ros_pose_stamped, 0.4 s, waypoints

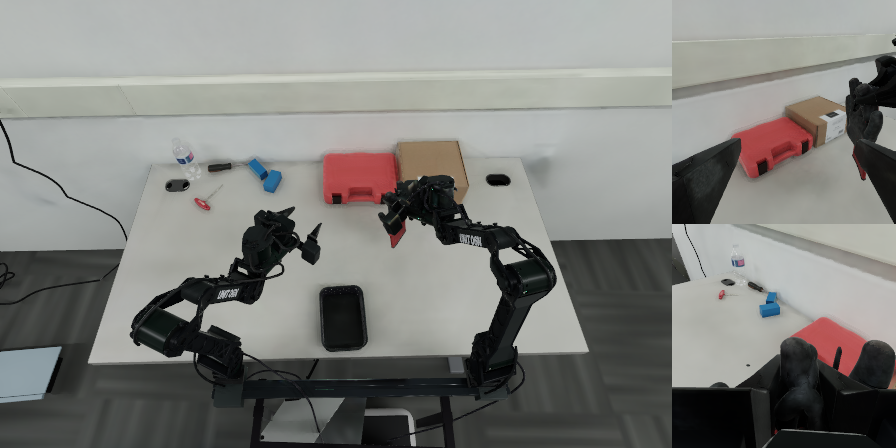R 441 -95 316, 62 67 -41, 75 -65 6, 19. L 340 132 359, 83 -53 -16, -54 -84 -3, 80. Camera -158 39 1165, 52 1 -86, 3 -100 0
right_pose: {position: {x: 0.4415, y: -0.0953, z: 0.3156}, orientation: {x: -0.757, y: -0.365, z: -0.503, w: 0.201}}
right_gripper: {position: 0.0187}
left_pose: {position: {x: 0.3405, y: 0.1324, z: 0.3594}, orientation: {x: 0.728, y: -0.224, z: 0.625, w: 0.172}}
left_gripper: {position: 0.0800}

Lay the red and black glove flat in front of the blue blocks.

right_pose: {position: {x: 0.4166, y: -0.0272, z: 0.3879}, orientation: {x: -0.726, y: -0.303, z: -0.571, w: 0.236}}
right_gripper: {position: 0.0000}
left_pose: {position: {x: 0.3288, y: 0.0742, z: 0.3118}, orientation: {x: 0.727, y: -0.293, z: 0.578, w: 0.225}}
